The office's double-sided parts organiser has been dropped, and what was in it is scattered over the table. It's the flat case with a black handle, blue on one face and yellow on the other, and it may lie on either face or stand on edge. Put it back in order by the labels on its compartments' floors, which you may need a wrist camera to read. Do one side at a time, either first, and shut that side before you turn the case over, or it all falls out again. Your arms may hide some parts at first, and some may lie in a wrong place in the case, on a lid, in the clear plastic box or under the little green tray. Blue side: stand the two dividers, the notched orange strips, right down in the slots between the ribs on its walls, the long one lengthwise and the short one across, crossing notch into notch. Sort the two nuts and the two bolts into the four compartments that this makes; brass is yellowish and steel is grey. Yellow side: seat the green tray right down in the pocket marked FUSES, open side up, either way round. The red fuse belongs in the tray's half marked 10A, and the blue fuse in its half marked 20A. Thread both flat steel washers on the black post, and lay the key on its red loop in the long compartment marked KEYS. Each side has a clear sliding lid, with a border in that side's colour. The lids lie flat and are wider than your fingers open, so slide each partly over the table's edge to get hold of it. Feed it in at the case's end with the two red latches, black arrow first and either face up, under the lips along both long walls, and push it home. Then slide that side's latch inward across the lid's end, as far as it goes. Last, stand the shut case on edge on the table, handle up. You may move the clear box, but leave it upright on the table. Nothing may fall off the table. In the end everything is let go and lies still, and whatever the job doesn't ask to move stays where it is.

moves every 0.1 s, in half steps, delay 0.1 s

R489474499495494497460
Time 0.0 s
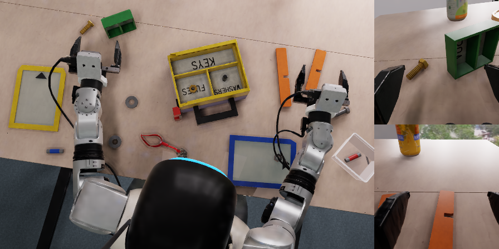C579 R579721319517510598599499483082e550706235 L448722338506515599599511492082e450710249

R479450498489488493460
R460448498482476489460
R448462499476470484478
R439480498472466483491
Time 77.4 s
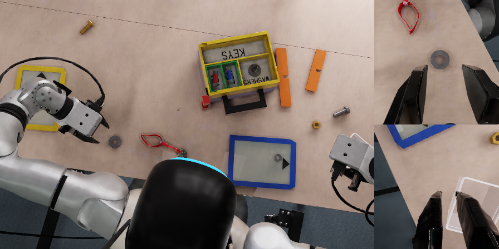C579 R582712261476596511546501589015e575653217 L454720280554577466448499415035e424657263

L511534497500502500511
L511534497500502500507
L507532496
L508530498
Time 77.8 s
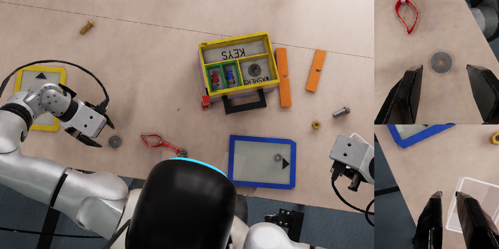C579 R582712261476596511546501589015e575653217 L455724280554576465447499415045e424660264

L509532495
L506524498
L503520497
L505518496
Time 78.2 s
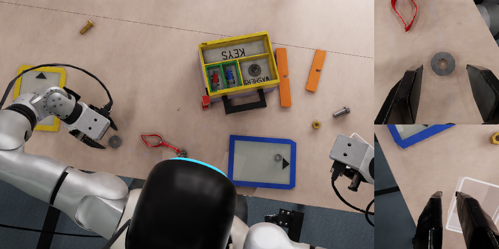C579 R582712261476596511546501589015e575653217 L457728279555576465448499415045e425662266

L505520494
L505520496
L505520496
L503514497
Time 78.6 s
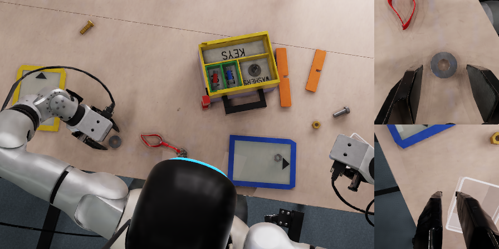C579 R582712261476596511546501589015e575653217 L457731279555576465448499415045e425664266

L501508498
L501504498
L503504497
L503504497
L501504498
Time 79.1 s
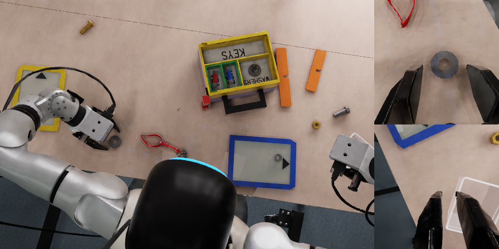C579 R582712261476596511546501589015e575653217 L457732279554577466448499415045e425664267

hold
hold
hold
L502500499500502500460
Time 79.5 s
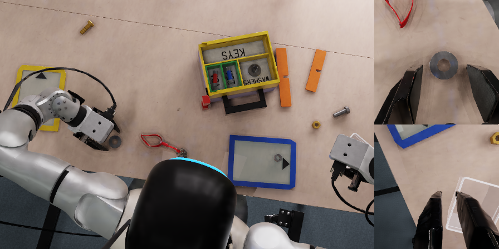C579 R582712261476596511546501589015e575653217 L457732279554577465447498415045e425665267

L502500499500502500460
L500500500500500500468
L498502501501500502475
L498500499501500502494
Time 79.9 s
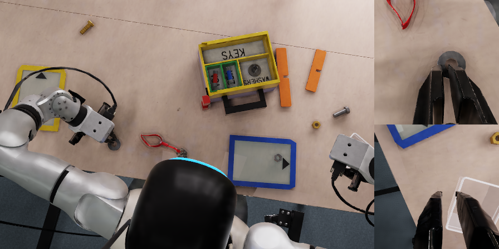C579 R582712261476596511546501589015e575653217 L458732279554577465447499415000e425665267

hold
hold
hold
hold
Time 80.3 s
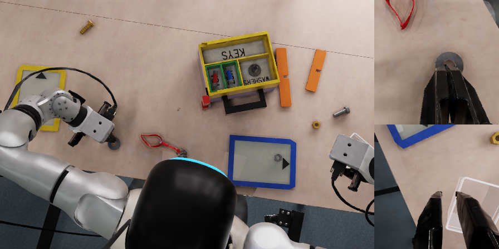C579 R582712261476596511546501589015e575653217 L458732279554577465447499415000e425665267

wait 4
L501498496500500500540
L500494492500500500540
L502494491499500498535
L505496494499500498515
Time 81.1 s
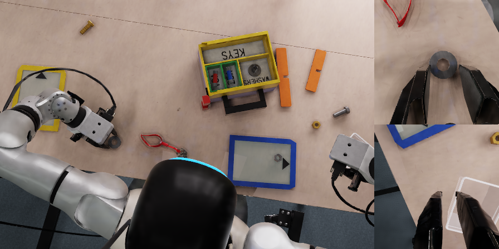C579 R582712261476596511546501589015e575653217 L457732278553578466447498415035e425664266

L505498496
L503498497
L502504499
L504510499
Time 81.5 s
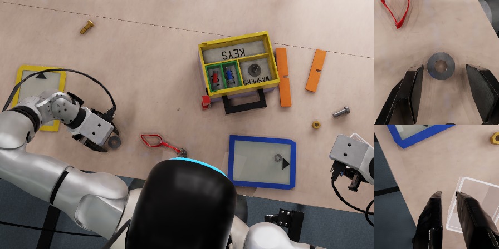C579 R582712261476596511546501589015e575653217 L457732278553578466447498415043e425663266

L504508499
L503504497
hold
L503500497
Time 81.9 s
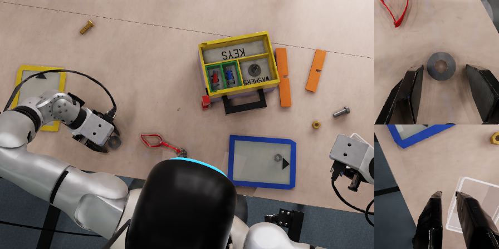C579 R582712261476596511546501589015e575653217 L457733277553578466447498415043e425664266

L504500499
L504500499
hold
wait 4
L500500500499500498460
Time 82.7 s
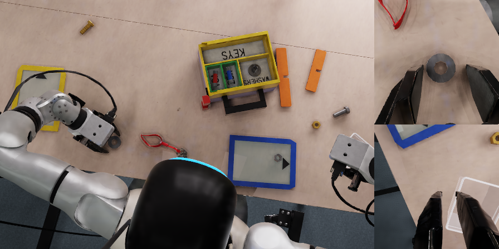C579 R582712261476596511546501589015e575653217 L457733277553577465447498415043e425664266

L500500500499500498460
L500500500500500500470
L500500500500500500472
L500500500500500500472
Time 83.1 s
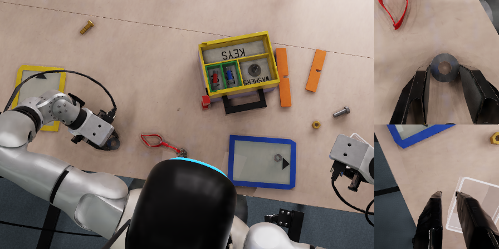C579 R582712261476596511546501589015e575653217 L457733277554577465447499415029e425664266

L498500501500500500472
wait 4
L510474505500498500490
L519448509500496500490
L541442519501490498490
L561454528503486495490
L571466533503484495490
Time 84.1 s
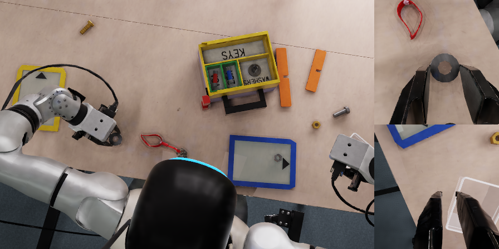C579 R582712261476596511546501589015e575653217 L463725280556577468451500413029e425660265

L570468537503482497490
L570470537503480497490
L574470538503480497490
L575470540503480497490
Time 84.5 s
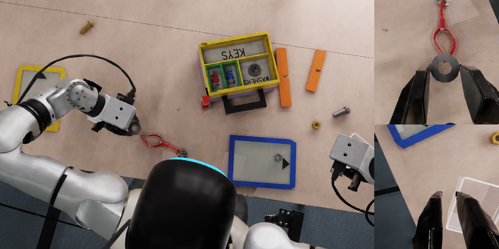C579 R582712261476596511546501589015e575653217 L473721285559576474460501409029e426659266

L575470540503480497490
L573472541501478498490
L573472543502478499490
L572472545500478500490
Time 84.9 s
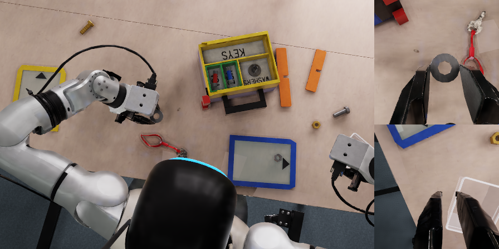C579 R582712261476596511546501589015e575653217 L485717291563576482471501404029e428662271

L570472546500476500490
L568472546500474500490
L569472550500474500490
L569472550500474500490
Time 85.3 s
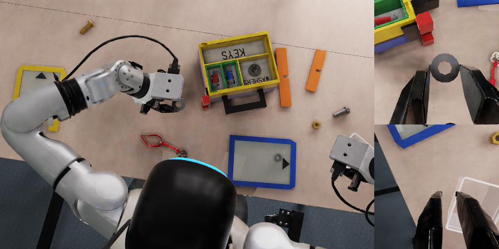C579 R582712261476596511546501589015e575653217 L497714298564576488484499401029e434664279

L571472549500472500490
L571474549502472499490
L573474549502472499490
L573476549504472499490
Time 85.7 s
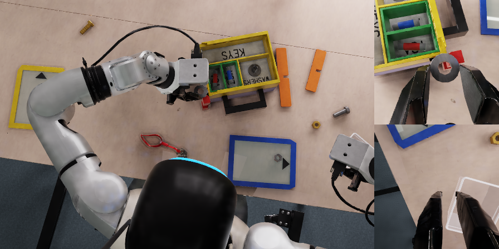C579 R582712261476596511546501589015e575653217 L510713304564577496499496400029e444667286

L575476548504472499490e575514525
L577478548506472498490e578514522
L580478549506470498490
L570482546506472500490
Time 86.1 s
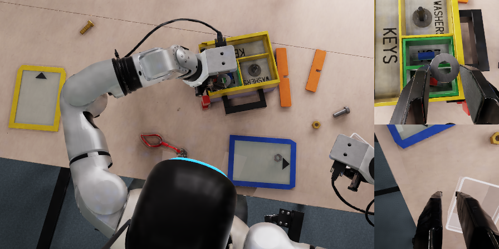C579 R582712261476596511546501589015e575653217 L522713311562578506515496401029e457670290

L562482538506476498490
L552482532506480498490
L534480523506488498490
L531478520508490498490
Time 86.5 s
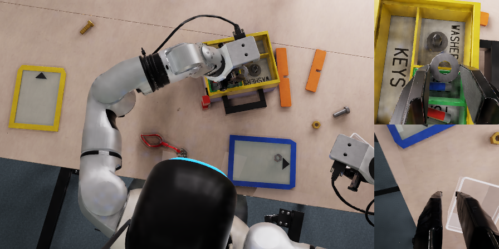C579 R582712261476596511546501589015e575653217 L532714315559580514528497404029e469671291

L531478518507492496490
L536478514505492496490
L532476515505494496490
L527476515507494496490
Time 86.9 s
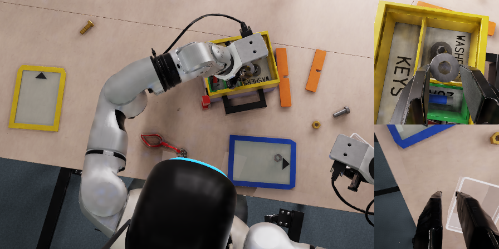C579 R582712261476596511546501589015e575653217 L536714318557580518534497406029e474671291

L525478513507496496490
L527478513507496496490
L529478512507496496490
L522476510507498496490
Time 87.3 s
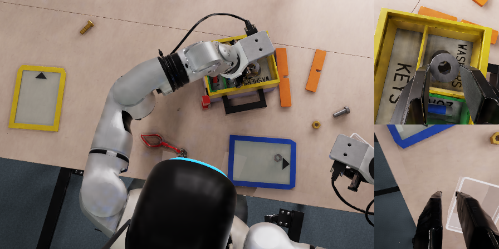C579 R582712261476596511546501589015e575653217 L538715318556581520537497407029e477670290

L516476510507500496490
L513474509507502496490
L512476507507502496490
L514476504507502496490
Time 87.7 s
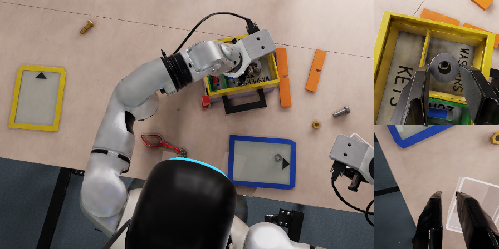C579 R582712261476596511546501589015e575653217 L538715319555581521539497408029e479670290

L514476504508502498490
L511482503506502498490
L505490503
hold
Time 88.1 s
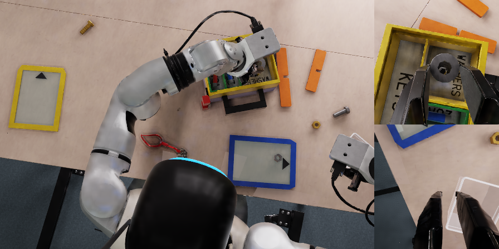C579 R582712261476596511546501589015e575653217 L540712319557579522537499407029e479669290

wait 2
L498508501
L498516501
L496524499
L496530499
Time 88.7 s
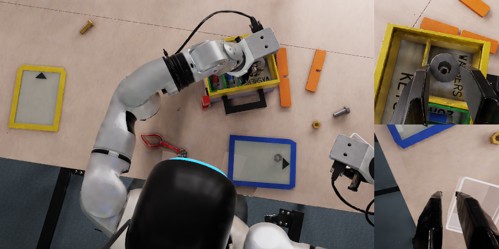C579 R582712261476596511546501589015e575653217 L540713320557579523538499407029e479670290

L498522499
L496512501
L498506499
L498508499
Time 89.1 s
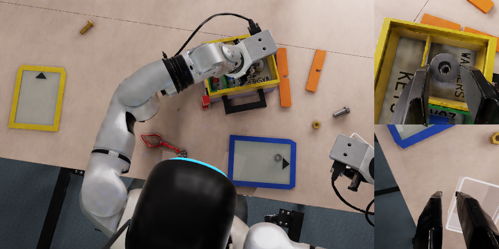C579 R582712261476596511546501589015e575653217 L540715320557579523538499407029e479671289

L498512499
L498516499
L498518499
L499518498
L501520498
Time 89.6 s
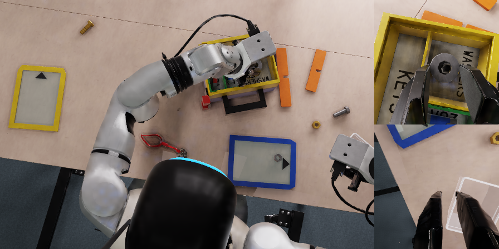C579 R582712261476596511546501589015e575653217 L539717320557579523538500408029e479672289

L502522499
L500522500
L500514500
L500508500
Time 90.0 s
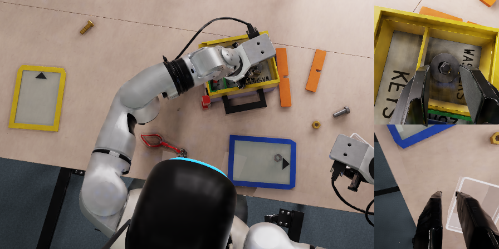C579 R582712261476596511546501589015e575653217 L540720320557579522538499407029e479674289

L500506500
L500504500
hold
hold
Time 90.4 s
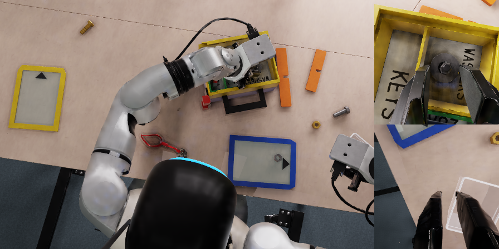C579 R582712261476596511546501589015e575653217 L540720320557579522538499407029e479674289

hold
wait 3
L500502500500500500514
L500500500500500500506
hold
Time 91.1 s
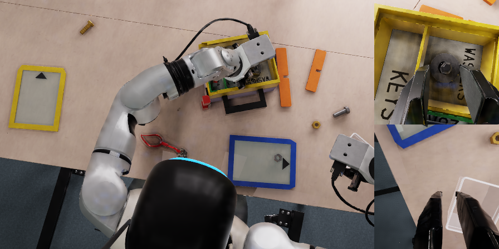C579 R582712261476596511546501589015e575653217 L540720320557579522537499407033e479674289

hold
hold
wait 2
L497472497
L498442494
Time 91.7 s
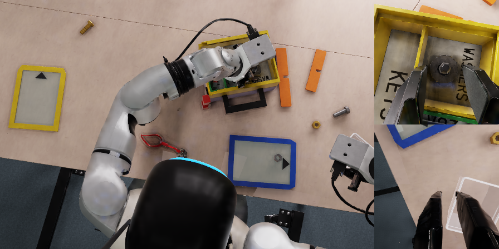C579 R582712261476596511546501589015e575653217 L540720320557579523537500407035e479673289

L486430481499508498500
L475436466499516496500
L456462451497524497500
L450480440496530495500
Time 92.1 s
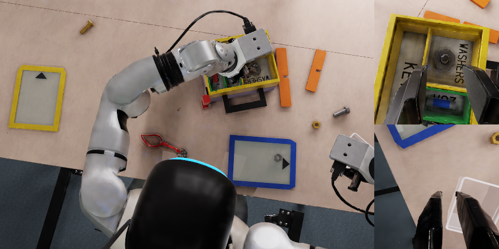C579 R582712261476596511546501589015e575653217 L535711318557579522534502406035e473670291

L447494437496532495500
L449494436498534494500
L451494435498534494500
L448496438498534494500
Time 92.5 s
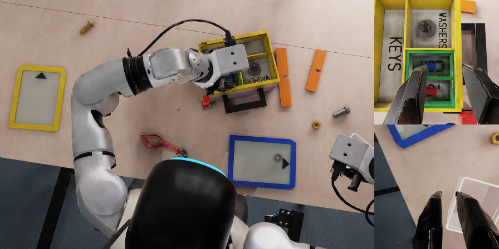C579 R582712261476596511546501589015e575653217 L524710309560579511518500402035e459670290

L445502442498532494500
L443506444499532496500
L445508443501532496500
L445510443501534496500
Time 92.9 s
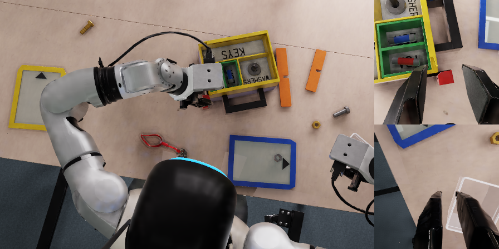C579 R582712261476596511546501589015e575653217 L513711300562578499501498400035e446669286

L445512443500532494500
L446514445500532494500
L446516445500532494500
L445518448501534496500
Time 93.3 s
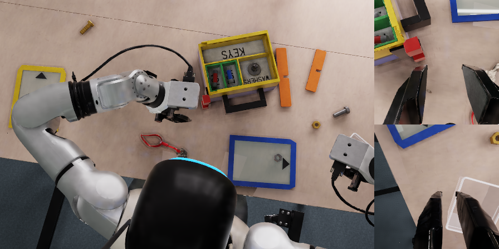C579 R582712261476596511546501589015e575653217 L502714291563577488483498401035e435667279

L448518451501530496500
L456516457499526496500
L464514463499522496500
L478508475499514498500
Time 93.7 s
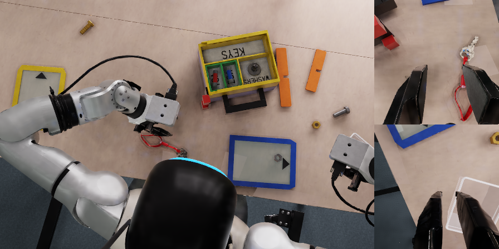C579 R582712261476596511546501589015e575653217 L493716284561576478468498405035e429664273

L481508479499512498500
L482508481498510499500
L479510479496508499500
L481510485498506501500
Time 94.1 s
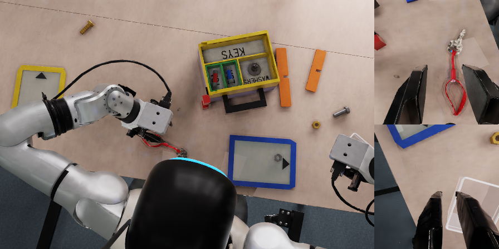C579 R582712261476596511546501589015e575653217 L490717280561575474461499408035e428663270

L483510484498506501500
L483510486498506501500
L483510486496506501500
L483508486
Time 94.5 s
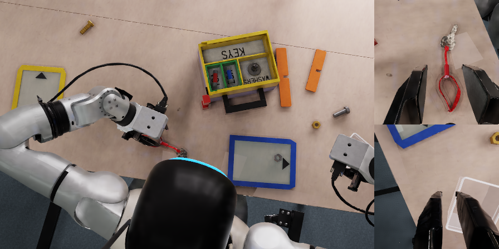C579 R582712261476596511546501589015e575653217 L487719279560575472457500409035e427662269

L486506489
L491504492
L496504493
L494504494
